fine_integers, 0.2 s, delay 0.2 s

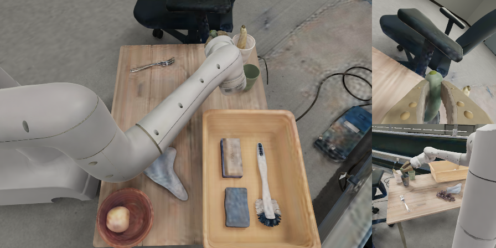R 681 227 172, 3 92 -39, 83 19 53, 26. Camera 543 -423 774, 2 46 -89, 100 -6 -1
68129,22660,17155,-10877,-19982,-13475,2620

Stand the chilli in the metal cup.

68141,22522,13229,-10946,-19997,-13419,0
